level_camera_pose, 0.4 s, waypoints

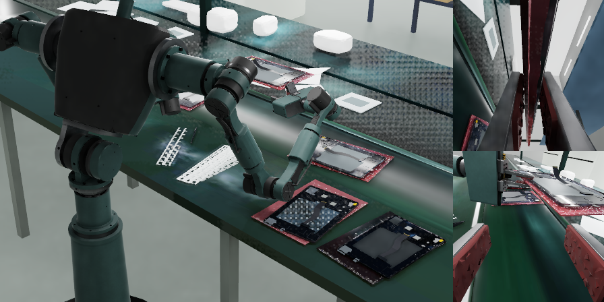R 177 950 2172, -46 20 86, 86 -14 49, 50. L 64 966 2373, 93 1 36, 0 -100 2, 9. Base. Head 0 62. Camera 1126, 0 47 88, 100 0 0
R544738793454520586586486549050 L516742843593501536500400502009 B500500500 E500500

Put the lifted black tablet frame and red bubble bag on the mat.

R544738793454520586586485549050 L515741842596496526497400497000 E500501
